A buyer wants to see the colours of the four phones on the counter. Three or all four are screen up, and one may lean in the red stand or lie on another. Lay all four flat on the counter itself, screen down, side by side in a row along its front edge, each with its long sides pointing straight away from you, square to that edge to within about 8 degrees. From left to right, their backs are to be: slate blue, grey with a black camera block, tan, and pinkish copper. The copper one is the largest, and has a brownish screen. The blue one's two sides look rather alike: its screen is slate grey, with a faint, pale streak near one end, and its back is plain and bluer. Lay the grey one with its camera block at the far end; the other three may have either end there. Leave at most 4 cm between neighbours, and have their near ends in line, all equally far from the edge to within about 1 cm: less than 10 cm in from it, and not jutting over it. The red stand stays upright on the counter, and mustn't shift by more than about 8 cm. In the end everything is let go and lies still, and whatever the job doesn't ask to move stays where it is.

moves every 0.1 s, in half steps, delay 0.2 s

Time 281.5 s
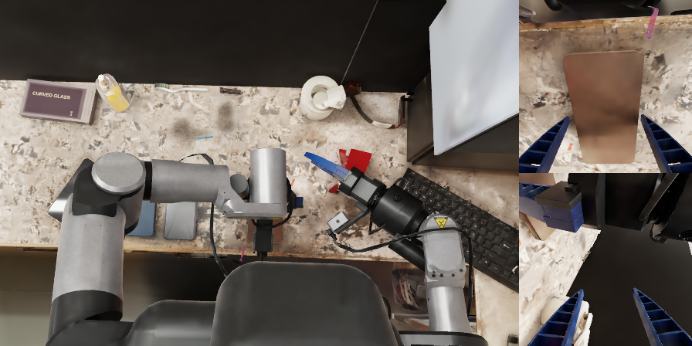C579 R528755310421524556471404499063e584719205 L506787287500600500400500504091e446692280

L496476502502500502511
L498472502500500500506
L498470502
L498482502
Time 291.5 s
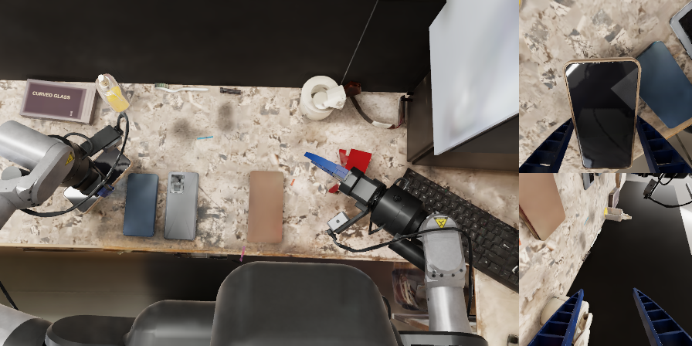C579 R528755310421524556471404499063e584719205 L417776303509600504569496427075e389683245

L754438524525596482490e578504597
L719438502525588486490e576492585
L662450488520570493490e562486566
L593470486512542497490e541488542
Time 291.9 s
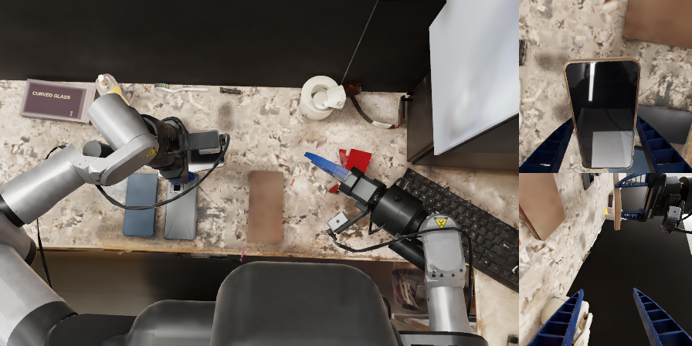C579 R528755310421524556471404499063e584719205 L469766312528596507508505400075e402686263

L538488492504518500490e517494517
L508498496
L504500498
L504500498
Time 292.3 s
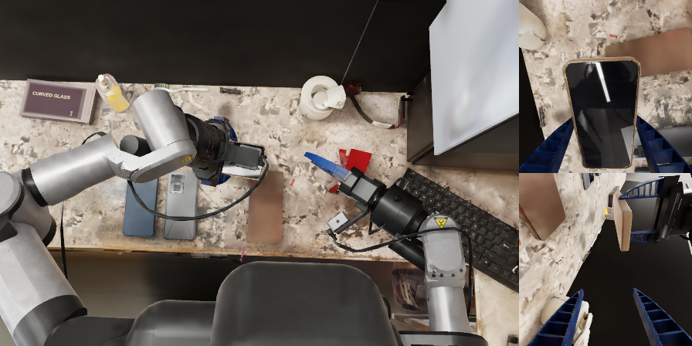C579 R528755310421524556471404499063e584719205 L486760310532595506482512402075e410684271

L504502498
L504502498
hold
hold
R480496501500496502500e503500512
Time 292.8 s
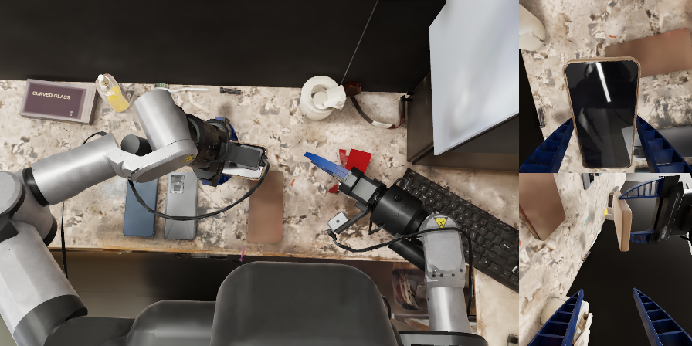C579 R528755310421524556471404499063e584718206 L486760310532595506481512403075e410684271

R432488504498482504500e513500543
R384486503496464504500e523498585
R367490494496456500500e527490611
R385506485496458492500e527480611
R421518481495464488500e522474595
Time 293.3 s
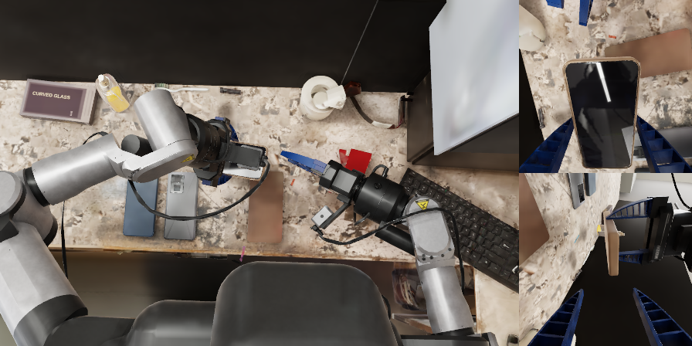C579 R512753310412523541473404497063e587718215 L486761310532595506481512403075e410684271

R457516487495478490500e514480563
R486508495498492494500e506490526
R496502498
R500502500
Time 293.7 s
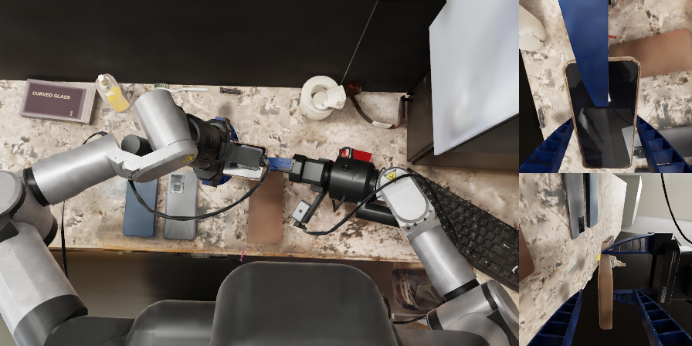C579 R498755307407529522469405494063e591714232 L486761310532595506481512403075e410684271

hold
hold
R500500498500500500460
R500500498500500500460
R500500498500500500460
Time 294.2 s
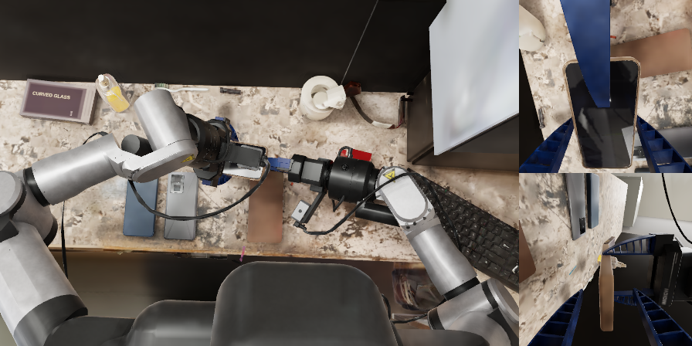C579 R498756307407530522468405494056e591714232 L486761310532595506481512403075e410684271

R500500498500500500470
R500500498500500500484
R498498500500500500490
R498498500500500500490
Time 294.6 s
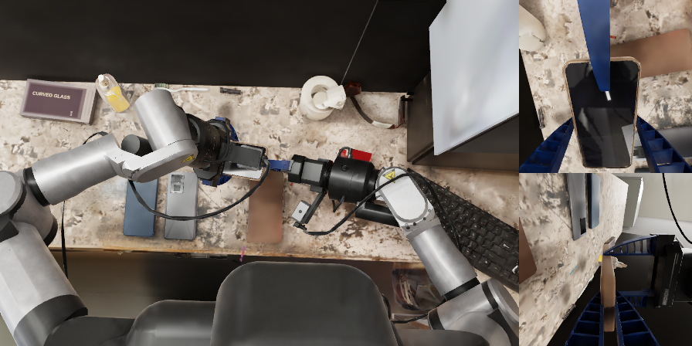C579 R498756307407530522468405494011e591714232 L486761310532595506481512403075e410684271

R498498500500500502490
R500500500 L498500500502498500528
L498500500500498500528
R500500500458512509490 L496498498500500500521
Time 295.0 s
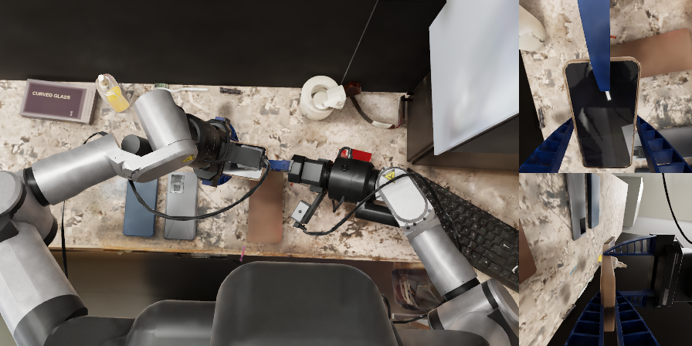C579 R498756307407530522468405494011e591714232 L487760310532595506481512403078e410684271

R500498500417526519490 L494494500500500500505
R500496502409530522490 L496490500
R500498500407530522490 L496490500
R500500500409528520490 L496490500
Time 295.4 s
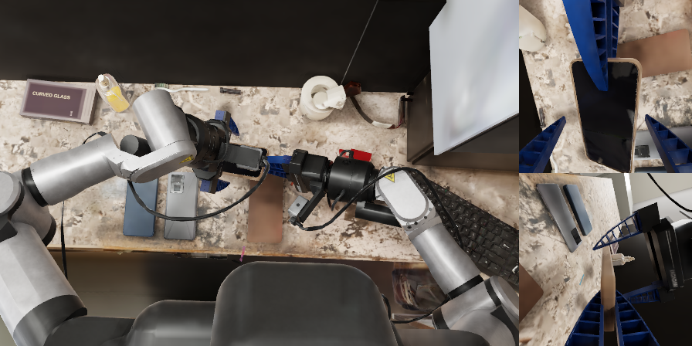C579 R498756306407529522480409537011e593713234 L486760310532595506481512403102e409684271

R500500502409528520490 L496492500
R500500502409530520490 L498496500
R502502502409530520490
R502500502407528522490
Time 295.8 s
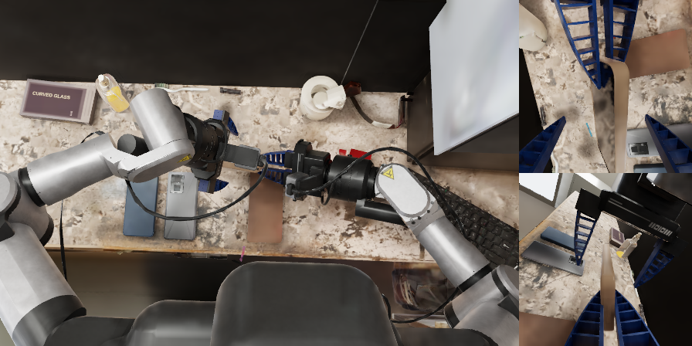C579 R497756306407530522508457590011e596709238 L486758309532595506481512403102e409683271

R502500504407528522490 L500500502
R502502504409530520490 L500502502
R502504504409530518490 L502506502
R502502502419526517490 L502508500
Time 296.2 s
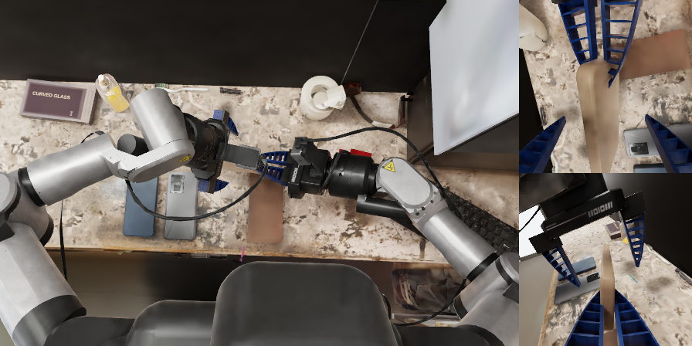C579 R497755306407529522530530590011e598705242 L486758309532595506481512403102e409683271

R504502504431522514490 L504510498
R504502504441518514490 L504510498
R504502504445518511490 L504510498e502496504
R502502502443518512490 L504510498
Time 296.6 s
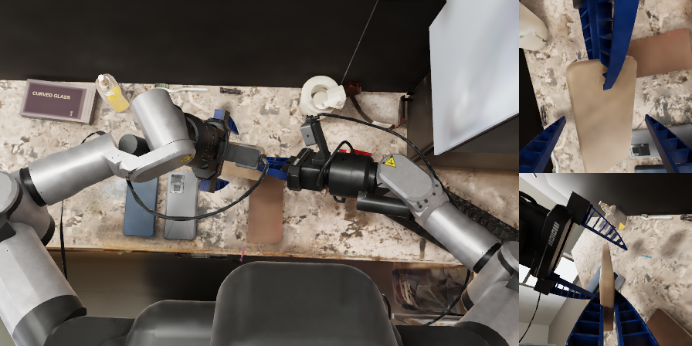C579 R497756306407530521537579550011e599702246 L486759310532595506482513403102e409684271

R502502502445518511490 L500508500
R502500504464512508490 L500506500
R502502504488504503490
R502500504
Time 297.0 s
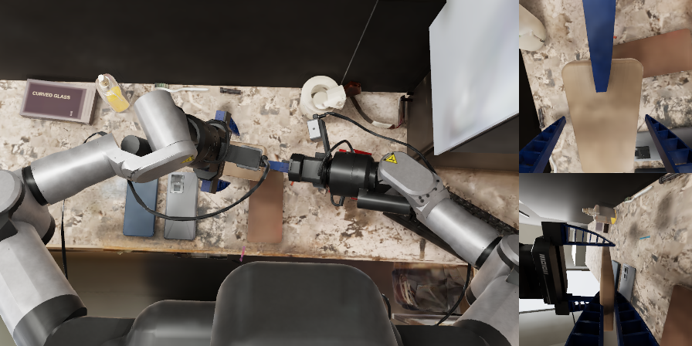C579 R497756306407530521533594509011e600701248 L486761310532595506482512402102e410683271

hold
hold
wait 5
L500500500500500500460
L502500500500500500460
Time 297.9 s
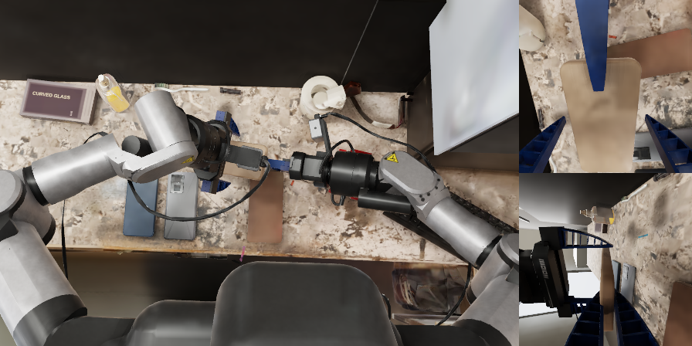C579 R498756307407530521532595506011e600700248 L487761310532595506482512403102e410684271

L502500500500500500467
L500500500500500500481
L500500500500500500481
L500500500500500500481
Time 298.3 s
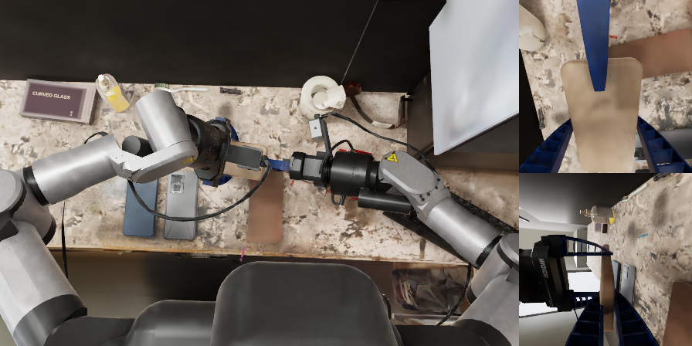C579 R498756307407530521532595506011e600700248 L487761310532595506482513403075e410684271

R500500500500500500540
R500500500500500500540
R500502498500500500540
R500502498500500500524
R500502498500500500511
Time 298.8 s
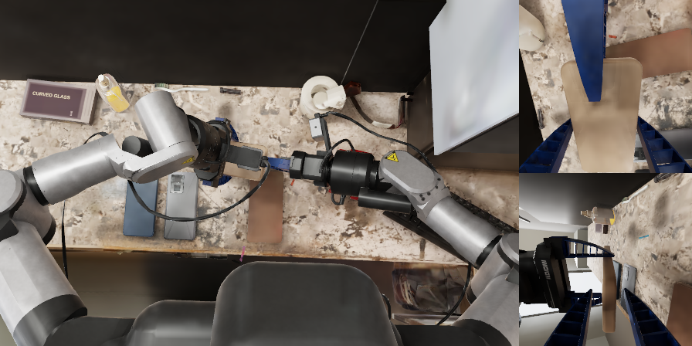C579 R498756307407530521532595506047e600700248 L487761310532595506482512403075e410684271

hold
hold
hold
hold
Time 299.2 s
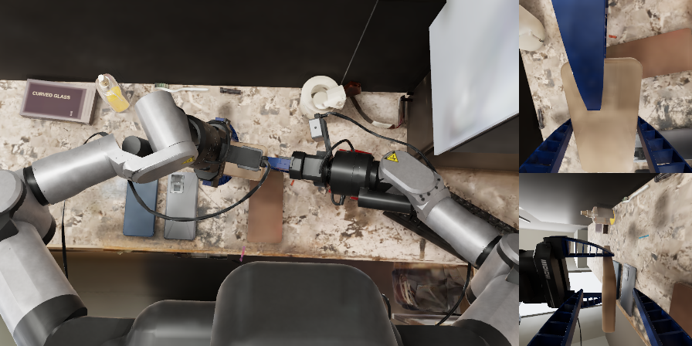C579 R498756307407530521532595506064e600700248 L487761310532595506482512403075e409683271

L478506505e490498493
L429524518e466494476
L383538527e450490463
L395532523e458490467
L450514509e481496485
L490502503
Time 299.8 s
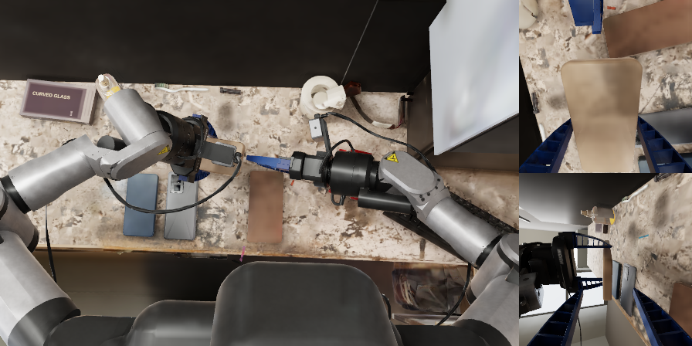C579 R498756307407530521532595506064e600700248 L472766313532595506481513403075e404682267

hold
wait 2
L500502496500506502490e502500502
L507512484502520506490e508506503
L516526465505538512490e517514509
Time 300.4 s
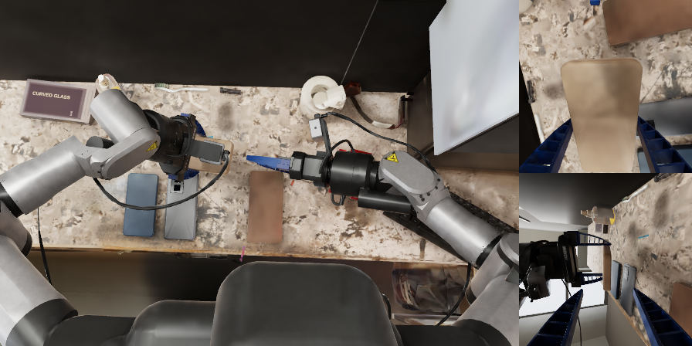C579 R498756307407530521532595506064e600700248 L468767314532595506481513403075e402682265

L525536448505556516490e525520512
L528540440507570518490e533524516
L530540440507578518490e537526516
L530538438507582518490e541528515
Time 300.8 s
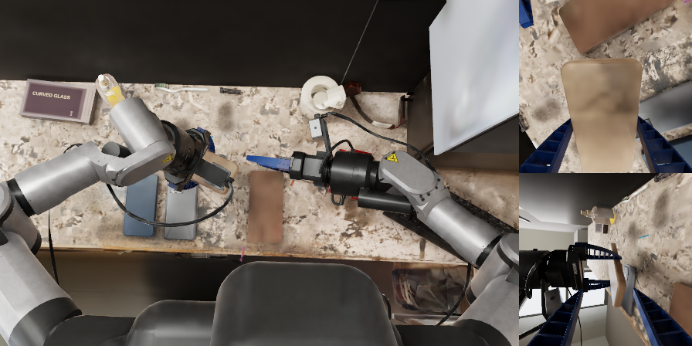C579 R498756307407530521532595506064e600700248 L471773306524597501449513415075e406685267

L530534442509584517490e541526515
L527528448509582517490e541524513
L523522456509574515490e539520512
L522516467507562512490e533516508
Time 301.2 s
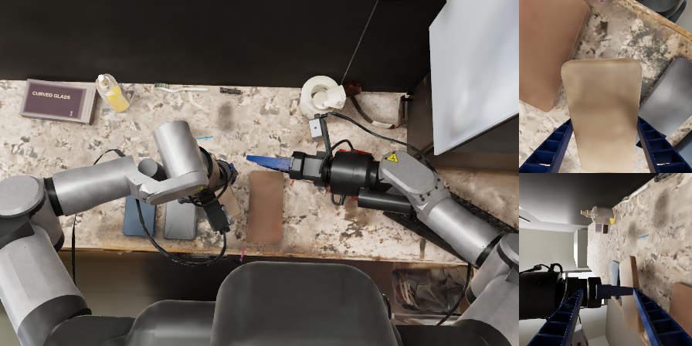C579 R498756307407530521532595506064e600700248 L477781294509600497408507461075e413691270

L516510475504548508490e524512506
L511504487504528506490e514506503
L504502496502510502490e506502502
hold
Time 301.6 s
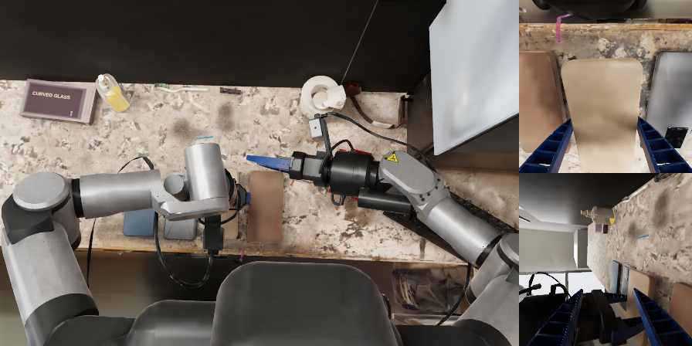C579 R498756307407530521532595506064e600700248 L480784288501600499400501501075e419694271

hold
hold
hold
L498512500
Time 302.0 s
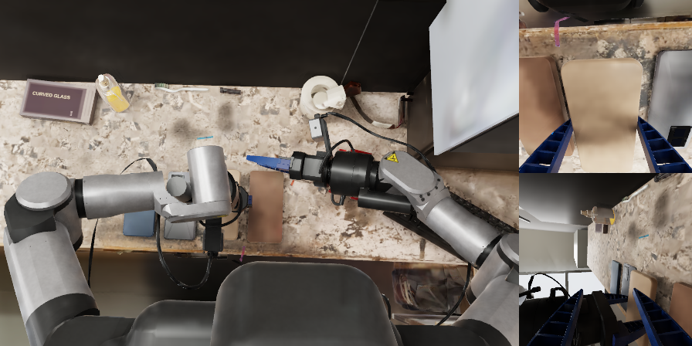C579 R498756307407530521532595506064e600700248 L481784287501600500400501504075e420694271

L500522500
L500528496
L502524494e511496509
L500518496e511490511
L500508502500500502514
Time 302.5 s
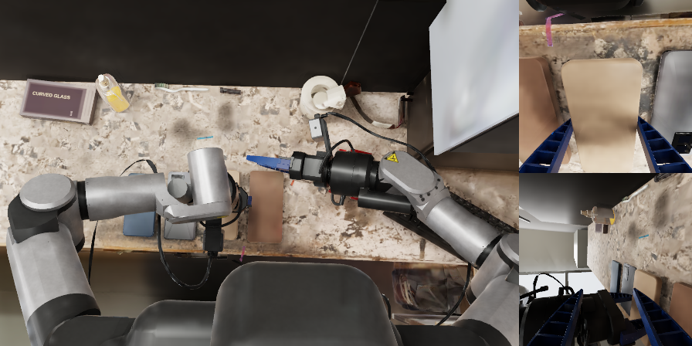C579 R498756307407530521532595506064e600700248 L480788287501600500400501503075e421695271

L500502502500500502513
L502500500500500500510
hold
L500490498
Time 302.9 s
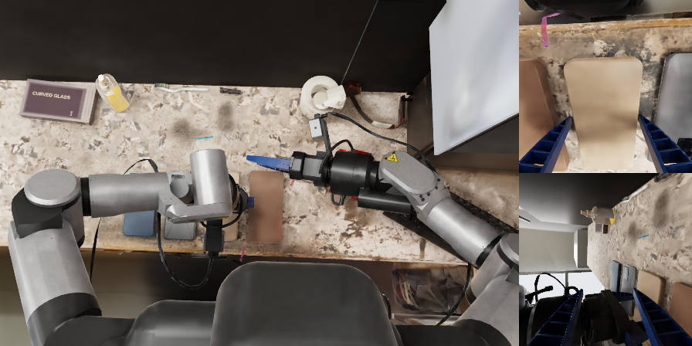C579 R498756307407530521532595506064e600700248 L480789287500600500400500504086e422694272

L500478498
L500470502e495470516
L500482502e499472516
L498482504502502500516
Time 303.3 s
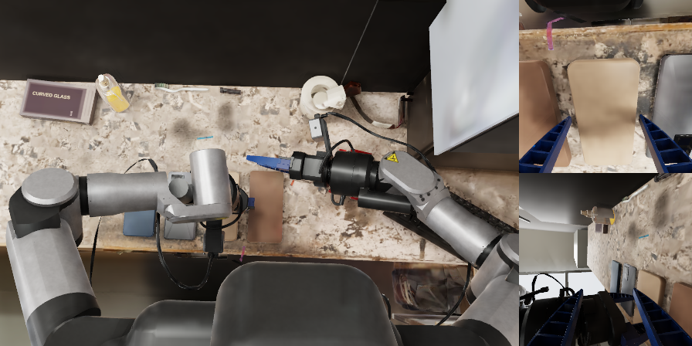C579 R498756307407530521532595506064e600700248 L481787287500600499400500503087e421693273

L498476500500500500516
L500470502500500500509
L500470502
L500482502e501478512
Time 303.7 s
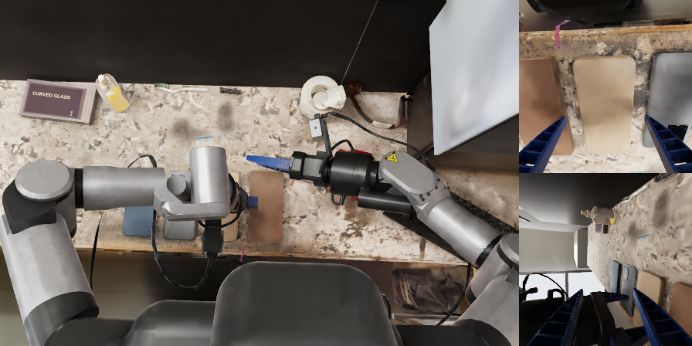C579 R498756307407530521532595506064e600700248 L480782287500600500400500504101e420688275

L500494502e503484510
hold
hold
hold
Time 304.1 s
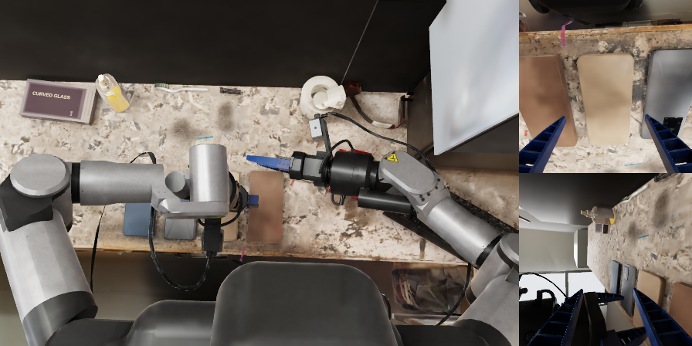C579 R498756307407530521532595506064e600700248 L481779287501600500400501504102e420685277

L490498503e494496498
L466494506e473486492
L437486512498498500500e451474483
L411478514496498500500e430462472
L393468513e419450461
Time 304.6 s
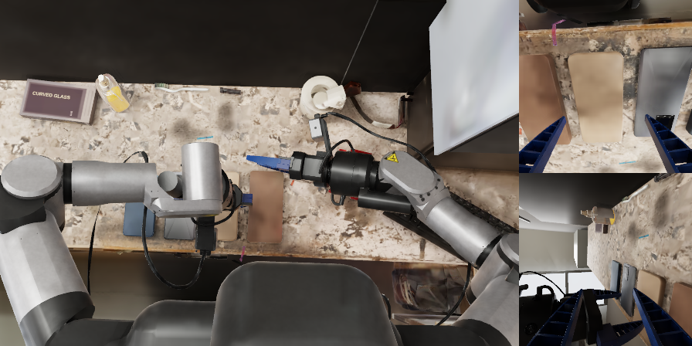C579 R498756307407530521532595506064e600700248 L476778288500600500400500504102e416682275

L382460507e415440449
L380454504e418434439
L386450499e428432434
L397450494e440434434
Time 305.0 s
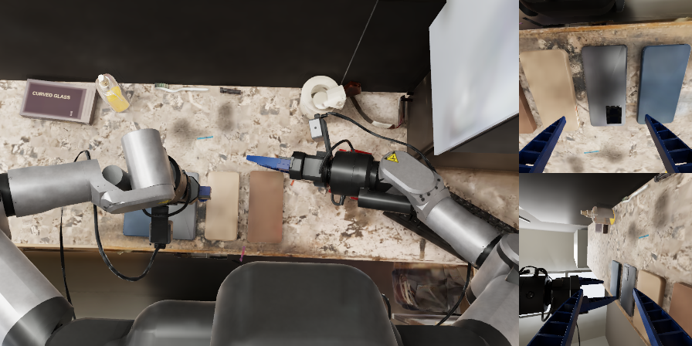C579 R498756307407530521532595506064e600700248 L453771290500600498400501504102e400672267

L417454491504498500500e454442439
L439464492e469454452
L463478492e484472471
L486492497e495490488
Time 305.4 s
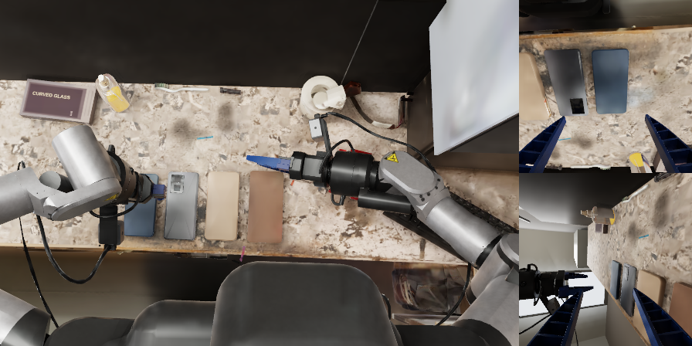C579 R498756307407530521532595506064e600700248 L434761289500600500400500504102e388660254

hold
hold
hold
hold
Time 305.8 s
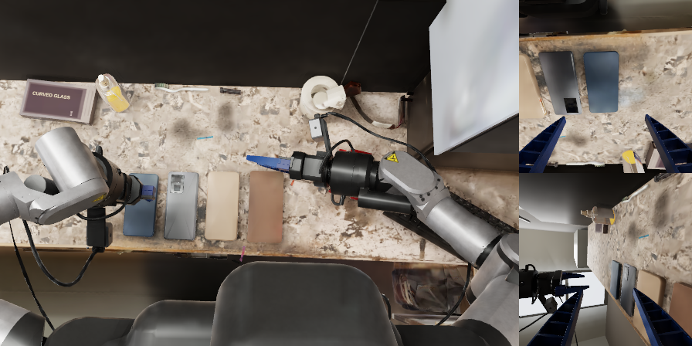C579 R498756307407530521532595506064e601700247 L430759288500600500400500503102e387657251

R525504490e513496487
R584512463498502500500e545486453
R648516431e575468417
R675510407e582452401
R654496406498502498500e570444409
R600492434500500498500e544456441
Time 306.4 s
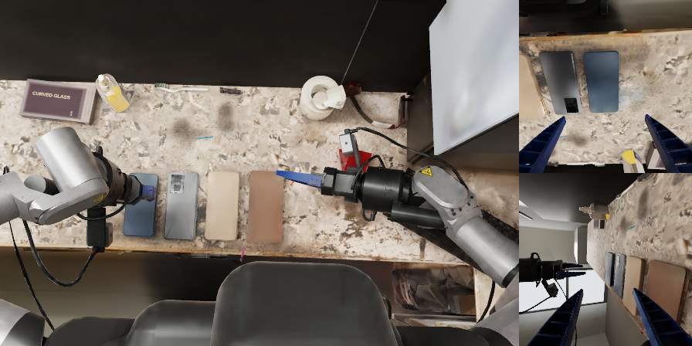C579 R517757297407529521531595506064e609697238 L430759288501600500400501503102e387657251

R540496471e517480477
R508496496
R500496500
hold
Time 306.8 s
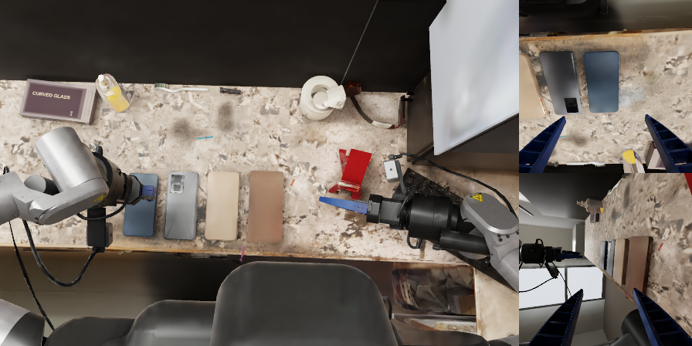C579 R534756286407530521532594506064e617689227 L430759288501600500400501503102e387657251

hold
hold
hold
hold
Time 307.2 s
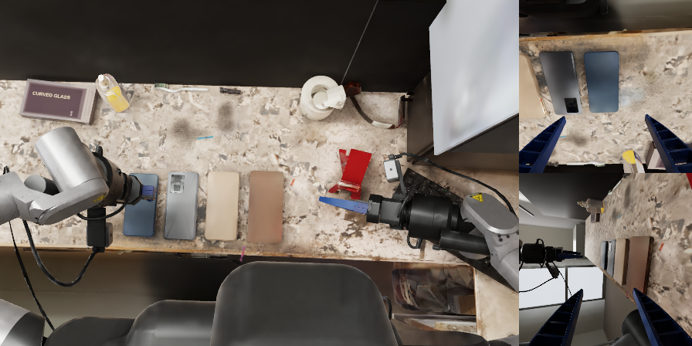C579 R534756286407530521532595506064e617689227 L430759288501600500400501503102e387657251

hold
hold
hold
hold
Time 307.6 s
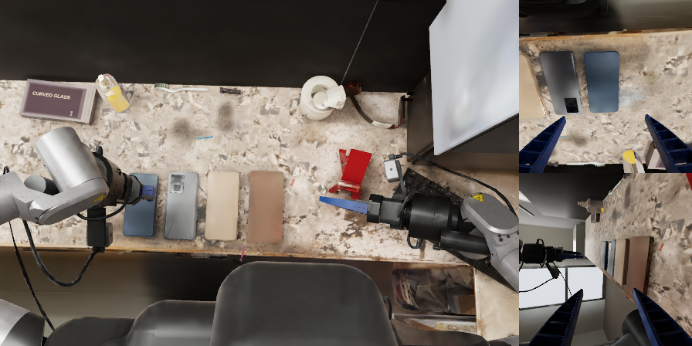C579 R535756286407530521532595506064e617689227 L430759288501600500400501503102e387657251

hold
hold
hold
hold
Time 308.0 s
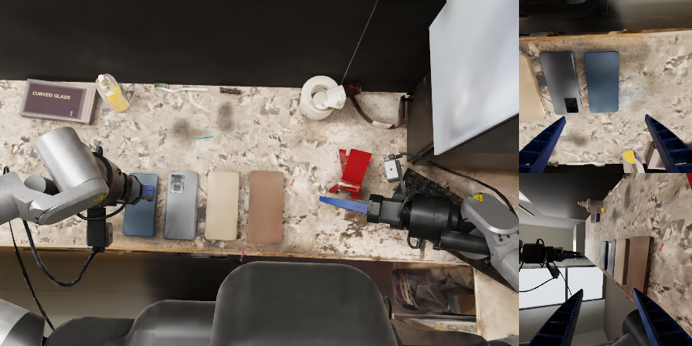C579 R535756286407530521532595506064e617689227 L430759288501600500400501503102e387657251

done
